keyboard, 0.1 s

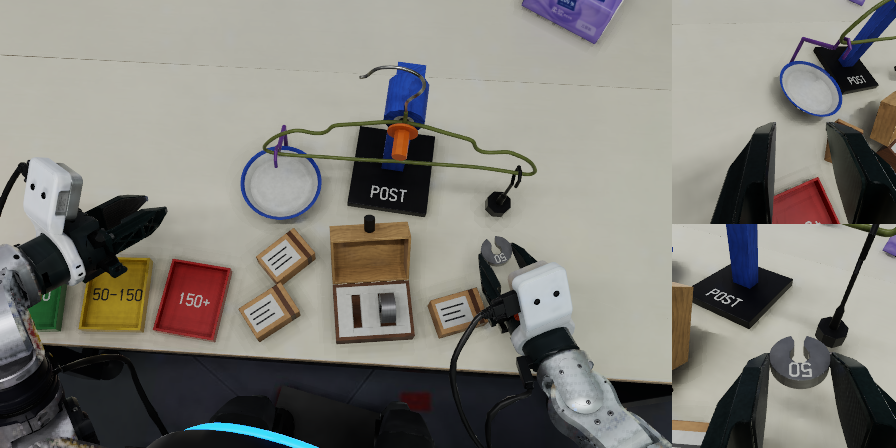R 182 641 202, -26 33 91, 95 -10 31, 34. L -196 580 236, 63 43 64, 77 -36 -52, 29. Camera 712, 0 94 35, 100 0 0

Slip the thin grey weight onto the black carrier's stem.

R> d3 w7 i1 e1 j1 x10
